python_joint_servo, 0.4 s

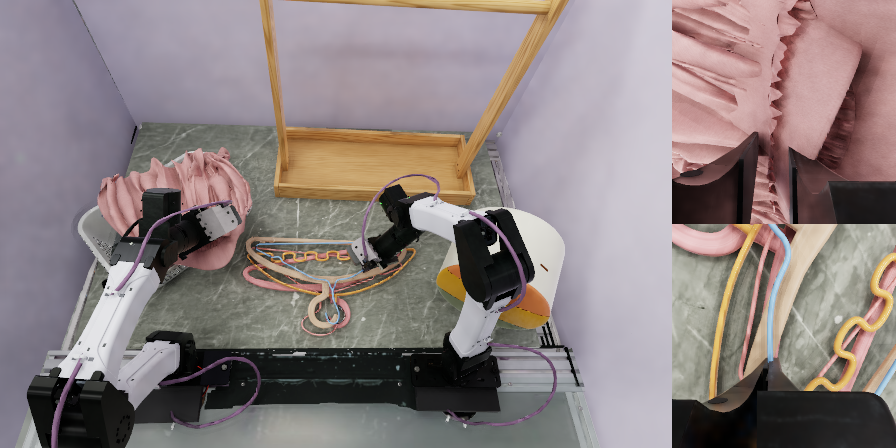R joints 23 104 60 -49 -43 -104, 241 -106 41, -29 62 -73, 84 53 12, 3. L joints -6 54 43 -37 7 58, 267 292 165, 66 -18 -73, -70 -48 -52, 22. Camera -186 10 966, 52 -4 -86, 0 -100 4
right.servo_j([0.400, 1.818, 1.043, -0.857, -0.750, -1.818])
right.gripper.move(0.003)
left.servo_j([-0.096, 0.940, 0.744, -0.637, 0.129, 1.009])
left.gripper.move(0.022)

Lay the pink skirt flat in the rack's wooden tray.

right.servo_j([0.403, 1.814, 1.039, -0.867, -0.768, -1.822])
right.gripper.move(0.000)
left.servo_j([-0.104, 0.919, 0.748, -0.562, 0.113, 1.016])
left.gripper.move(0.000)
